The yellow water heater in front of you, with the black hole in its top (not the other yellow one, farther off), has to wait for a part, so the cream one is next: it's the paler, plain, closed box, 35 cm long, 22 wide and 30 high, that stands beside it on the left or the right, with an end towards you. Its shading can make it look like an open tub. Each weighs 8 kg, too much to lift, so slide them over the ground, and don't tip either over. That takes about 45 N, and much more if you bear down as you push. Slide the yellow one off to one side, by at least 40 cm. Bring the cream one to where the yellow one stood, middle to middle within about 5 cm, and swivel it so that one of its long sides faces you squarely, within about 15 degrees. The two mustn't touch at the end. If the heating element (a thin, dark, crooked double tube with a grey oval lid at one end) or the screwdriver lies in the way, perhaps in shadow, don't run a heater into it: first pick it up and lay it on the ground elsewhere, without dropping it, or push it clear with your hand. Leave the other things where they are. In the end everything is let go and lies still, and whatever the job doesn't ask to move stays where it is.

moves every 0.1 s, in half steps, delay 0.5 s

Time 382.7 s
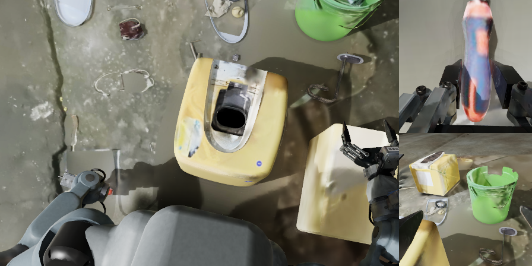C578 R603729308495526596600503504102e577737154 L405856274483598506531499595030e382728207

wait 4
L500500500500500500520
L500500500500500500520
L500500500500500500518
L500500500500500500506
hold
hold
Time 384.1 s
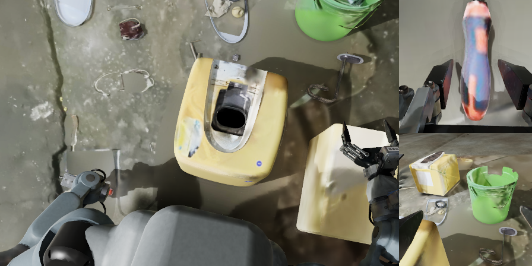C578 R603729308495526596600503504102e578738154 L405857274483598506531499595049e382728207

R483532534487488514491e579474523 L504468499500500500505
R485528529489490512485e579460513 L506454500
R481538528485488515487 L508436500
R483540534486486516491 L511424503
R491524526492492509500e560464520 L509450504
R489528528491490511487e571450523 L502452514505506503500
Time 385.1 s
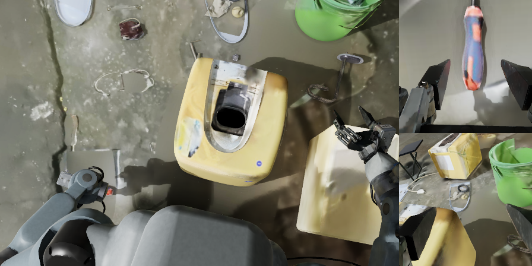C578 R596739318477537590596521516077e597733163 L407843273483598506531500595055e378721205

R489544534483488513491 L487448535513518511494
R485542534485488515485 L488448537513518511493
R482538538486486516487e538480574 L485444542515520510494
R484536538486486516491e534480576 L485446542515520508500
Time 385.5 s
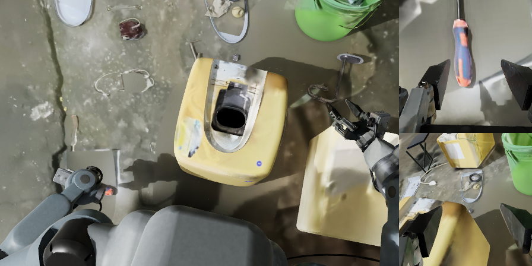C578 R592746325464542583591534523063e611725172 L406832278480597513538495592054e374714205

R490538538485486515485 L484448538513520509494
R482540540484486517486 L482444540514520513494
R485534542485488515491e512498580 L484446538513518511500
R487536541485488515485e520476584 L486448539513518509493
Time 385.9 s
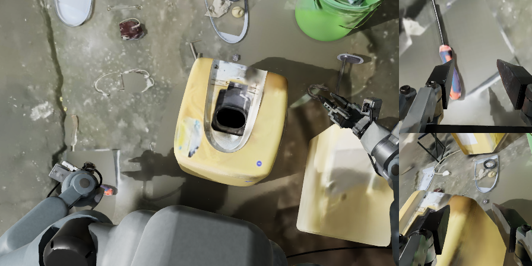C578 R587754331450545574584547527044e621719184 L402822286475593526551490585045e371708206

R487538541486488516487 L483444542513520511494
R488540539485488515491 L484446540513520511500
R484538538485488515485e505474596 L484448538513520511494
R487540541484486515486 L482446540513520511495e502470479
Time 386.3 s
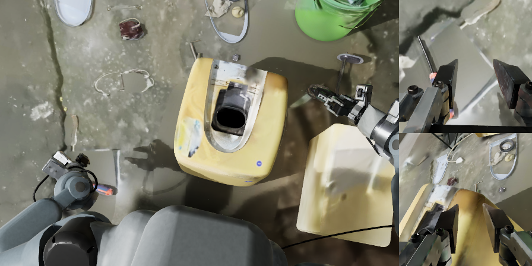C578 R583760337439545565575559530028e625719198 L399812294473589538562486577038e368700207

R488540539485488513494 L484448538513518511500e506476477
R501526525491496505500 L482446538513518511493
R509510508 L482444540513520511494
R504500501e507474510 L482448538513518511500
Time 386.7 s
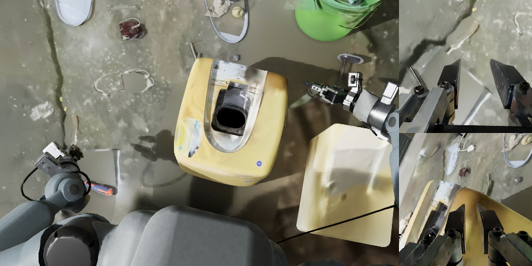C578 R578768346426543552563572530010e627716218 L395800303473581552575484564031e366691206

Re510470512 L481448537513516511493
R503506497 L480446539513518511494
L480448539513518511500
L476448538514518513493
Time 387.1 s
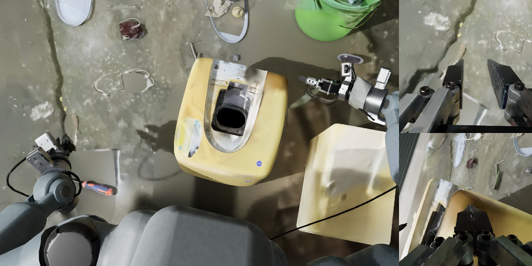C578 R576774351420541544555578528000e626713233 L392789312476574563585484551024e367685202

Re505478511 L476446540514518513494e513494473
Re506474513 L476450538513516511500e513502473
R506502498 L477446542515516510500
R504502499 L477446542513518511500
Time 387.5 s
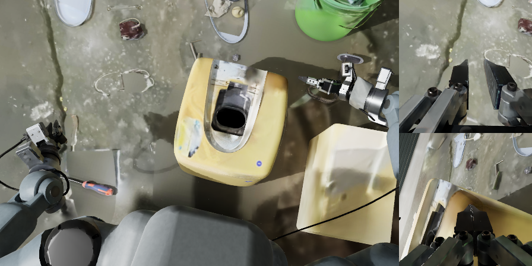C578 R576774351420541544555579528000e627709234 L389778320480565573592486537017e368680198

L477452536512516511500
Re503480510 L481470522509508508500e507510488
Re503476512 L486476516507508504489e509514487
R504502499 L491474519507510504489
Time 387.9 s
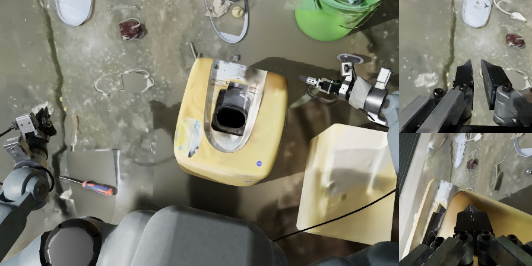C578 R575774351420540544555579528000e628706236 L386768328486556582597490523011e370679194

L485474521506508507495
L490480515505506505500
L493484512505504503500
Re503480512 L495486512503504503500e501510498
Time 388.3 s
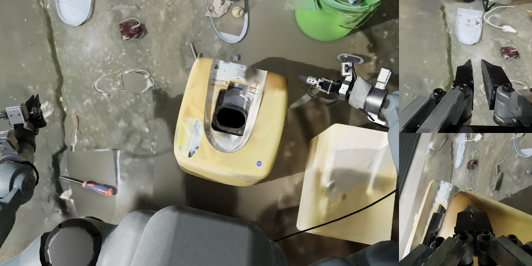C578 R575773351420540544555579528000e628705236 L383760335492549587599495512008e371678193

Re502476514 L495486512503504503500e501510498
R503504497 L493486510505504503500
R501502498 L495486510505504503500
L494488508
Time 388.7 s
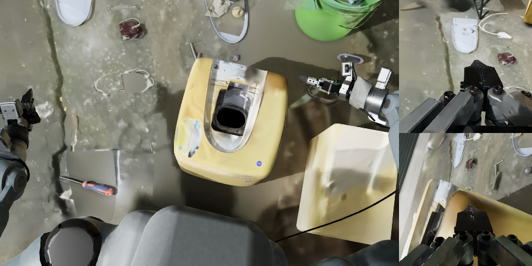C578 R576774351420541544555578528000e628703237 L381755338496545589600497506000e371679192

L497492505
Re500490506 L499496504
Re500490506
hold
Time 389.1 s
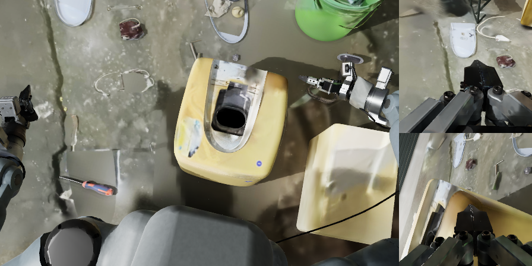C578 R576774351420541544555579528000e629700239 L380753340498543590600499503000e371680192

hold
hold
hold
hold
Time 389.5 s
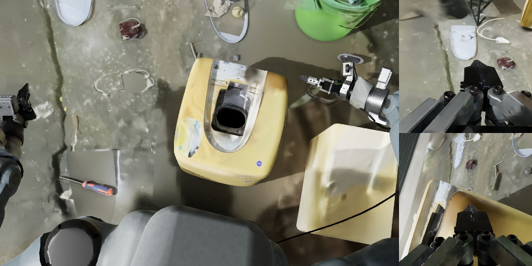C578 R576774351420541544555579528000e629699239 L380752341498542591600500502000e371680192

hold
R498530499497496505500
R495560497494494508500
R499576496493496504500
R495568491492496502500
R487558491493496504500
R481552491493496504500
R487544489494498502500
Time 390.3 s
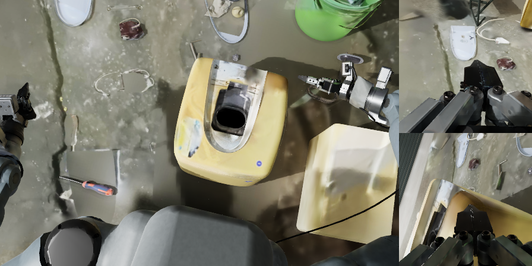C578 R575776351418538542552580529000e627701242 L380752341498542591600500502000e371680192

R496528493
R491510496499498502500
R483498499e494494514
R481500499501498502500e496492514
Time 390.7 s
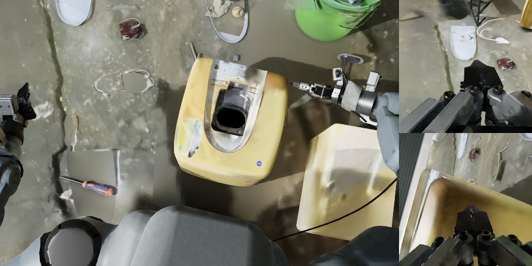C578 R572787350415537537548583527000e621707249 L380752341498542591600500502000e371680192

R489500497
R489498499501498502500
R488496501
R484496502501498504500
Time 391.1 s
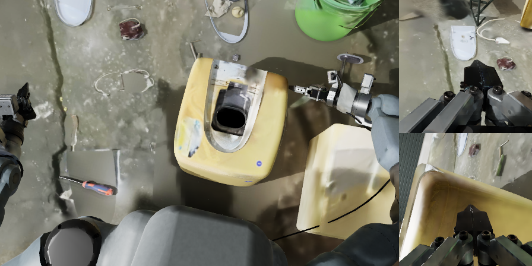C578 R570791349414536536546585526000e619710251 L380752341498542591600500502000e371680192

R482494501
R484496501
R484496501e495494512
R484496501e494494514
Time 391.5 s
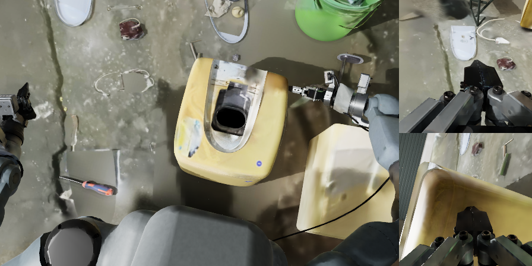C578 R567790349413535535545585527000e619709252 L380752341498542591600500502000e371680192

R485498498
R483496499
R483496499
R483496499
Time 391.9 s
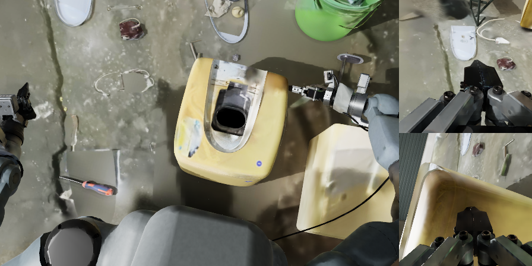C578 R567790349413534536544585527000e619709253 L380752341498542591600500502000e371680192

R483496499
R484496501
R483496499
R483496499
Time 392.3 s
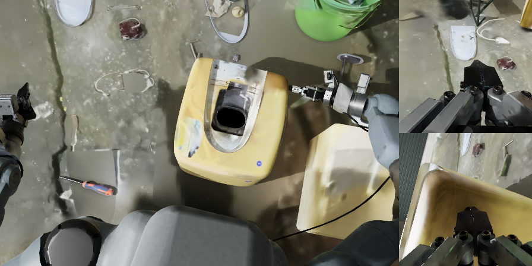C578 R567790349413534536545585527000e619708254 L380752341498542591600500502000e371680192

R484496501
R483496499
R483496499
R474486503502494506500
R464474506503494510500
R460472507503494510500
R454468507503494512500
R452466507503494512500
R450464508503494512500
R448462509504494513500
R448462507506492513500
R446460507506492513500e491494519
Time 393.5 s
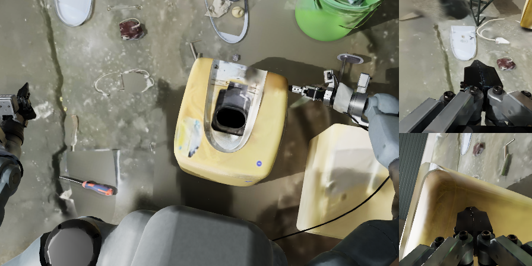C578 R567790349413534535544585528000e618708254 L380752341498542591600500502000e371680192

R444460508504492515500e489492520
R442460508504492513500
R442458508504492513500
R441460506504492513500
R441462506504492515500
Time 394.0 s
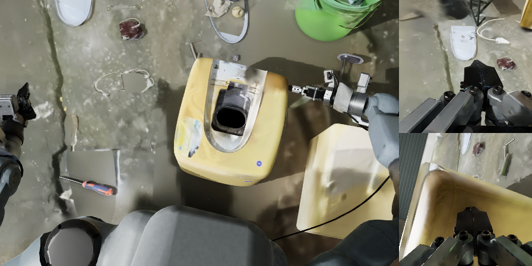C578 R567790350413534535544585528000e618708254 L380752341498542591600500502000e371680192

R440464507504492515500
R440464509504492515500
R441468506504492513500
R441470506504492513500
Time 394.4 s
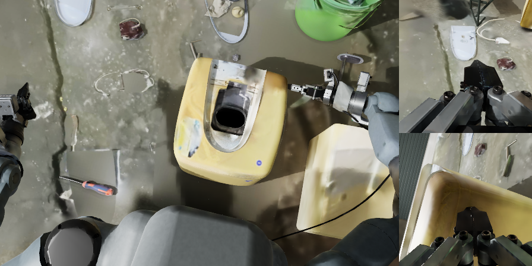C578 R567789350412533535544586528000e618706255 L380752341498542591600500502000e371680192

R500500500500500500500
R500500500500500500500
R500496494
R500496494
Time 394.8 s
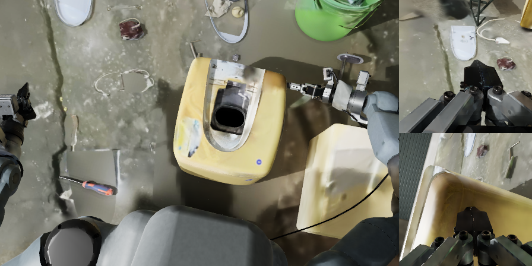C578 R566788351412532535542586529000e617707256 L380752341498542591600500502000e371680192

R498498494
hold
hold
hold
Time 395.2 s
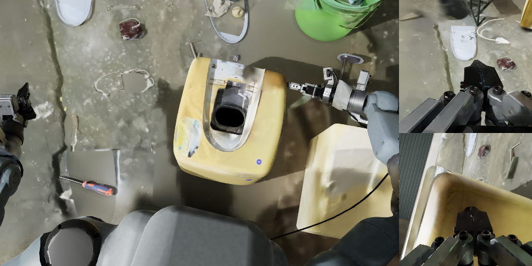C578 R566787351412531535542586529000e617707256 L380752341498542591600500502000e371680192

hold
R506502498
R513502496
R512516499496504495500
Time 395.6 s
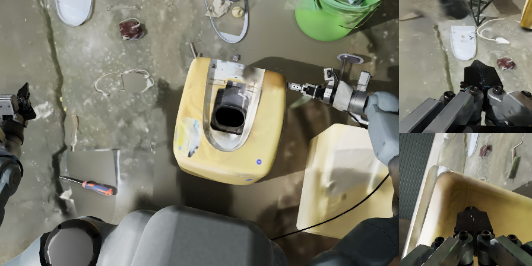C578 R566786350411530535541586529000e618707256 L380752341498542591600500502000e371680192

R504532501495510491500
R490518503497506497500
R480504502
R473488506501498504500
R464476506502496508500
R460472505503496510500
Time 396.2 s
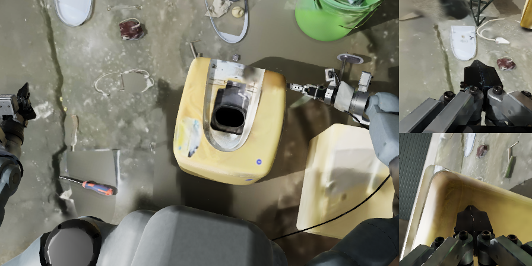C578 R567789350413533536544586528000e618707255 L380752341498542591600500502000e371680192

R454468505503494512500
R452466506504494513500
R448464507506494513500
R448462507506492513500e489494520
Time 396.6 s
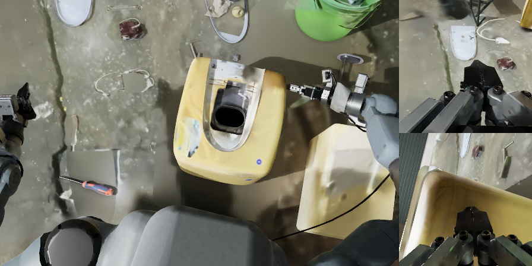C578 R566790351414534537545585526000e619706254 L380752341498542591600500502000e371680192

R445462505504492513500e490494522
R443460506504492513500
R441458506504492515500
R440460509504492515500
R440462509504490515500
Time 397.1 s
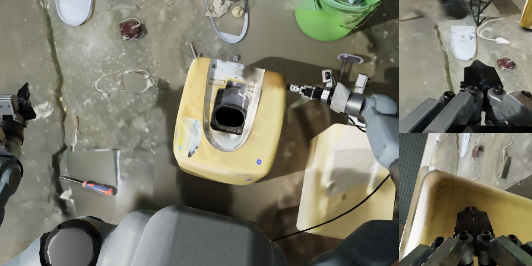C578 R566790351414534538545585526000e619706254 L380752341498542591600500502000e371680192

R442464508504490515500
R443468506504490513500
R445472505504492513500
R443472506503492512500
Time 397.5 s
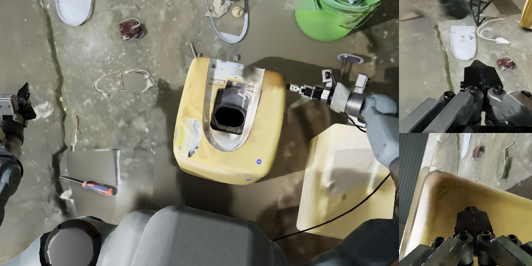C578 R565790351414533538545586526000e619706255 L380752341498542591600500502000e371680192

R444472508503490512500e481500526
R442472508504490513500e477502529
R441472511503490512500
R500500500500500500500
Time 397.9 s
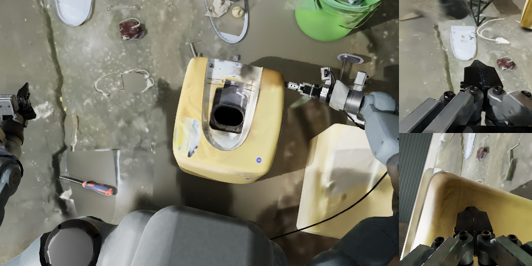C578 R564788352412531537542586528000e617706257 L380752341498542591600500502000e371680192

R500500500500500500500
R500496492
R500496492
R499498496
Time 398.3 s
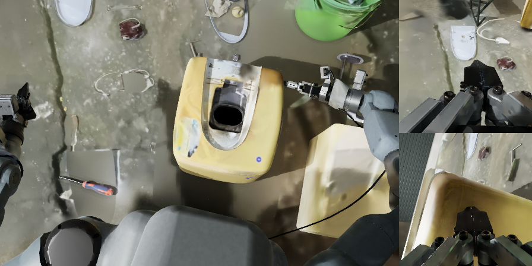C578 R563788353412530536541587529000e616706259 L380752341498542591600500502000e371680192

hold
hold
R499510504499504496500
R501520510495510491500
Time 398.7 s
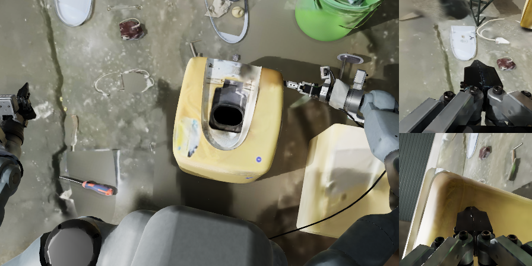C578 R564788352411530535541587529000e616706258 L380752341498542591600500502000e371680192

R482500509498504499500
R462474507502498508500
R460470505505496509500
R454466507505496511500
R452464507503494512500
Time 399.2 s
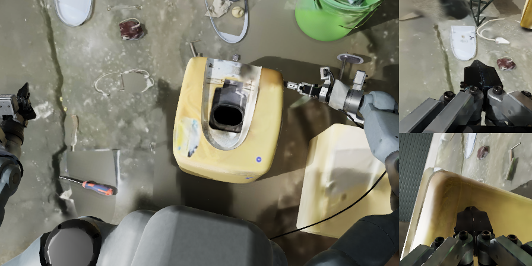C578 R564789353413532537543586527000e616706258 L380752341498542591600500502000e371680192

R448462507504494513500
R448460507504494513500
R446460507504494513500
R444460508506492515500
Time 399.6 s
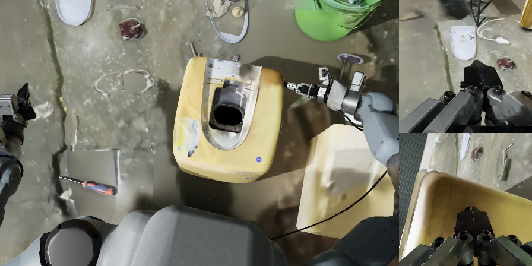C578 R563791353414534538545585525000e618705257 L380752341498542591600500502000e371680192

R443460506506492515500
R442462508504492513500e487494520
R500500500500500500500
R500500500500500500500
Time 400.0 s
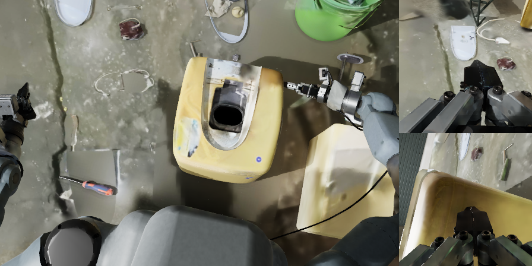C578 R563790353414534538545585525000e618705257 L380752341498542591600500502000e371680192

R500496494
R500496494
R499496496
hold
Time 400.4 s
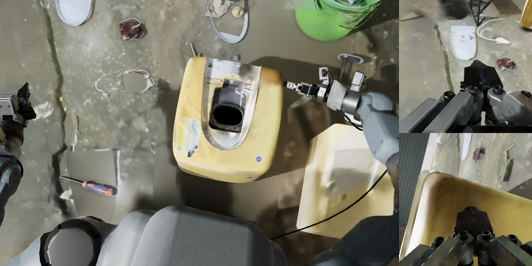C578 R563790353414533538545586526000e617705257 L380752341498542591600500502000e371680192

hold
R513490480493514498500
R528480461486528496500
R523472443485532498500
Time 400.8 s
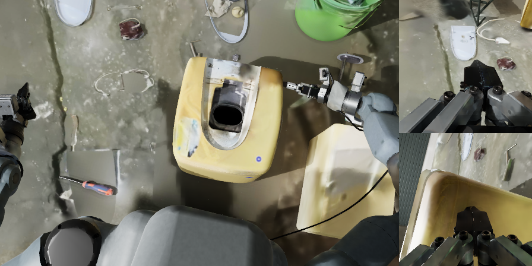C578 R563789353414533538544586526000e618704257 L380752341498542591600500502000e371680192

R504472441485532500500
R488478435485530498500
R487482433485530498500
R483482434485530498500
R485486434484532496500
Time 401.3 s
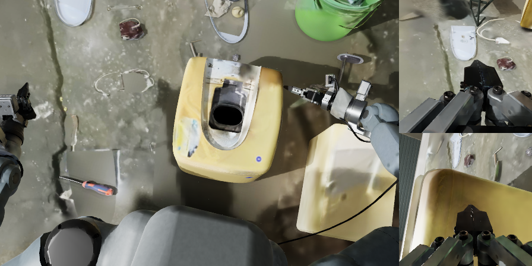C578 R569788348421538548550586513000e626698246 L380752341498542591600500502000e371680192

R482488430485532498500e510482412
R479494427485532498500e504488420
R479500433495530505500
R477500442506528513500
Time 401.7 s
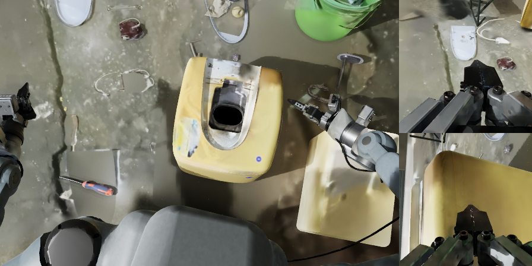C578 R570786336436547561552585491000e634690225 L380752341498542591600500502000e371680192

R485514440508530514500
R485518440511530516500
R483520440511528516500
R481524441511528516500
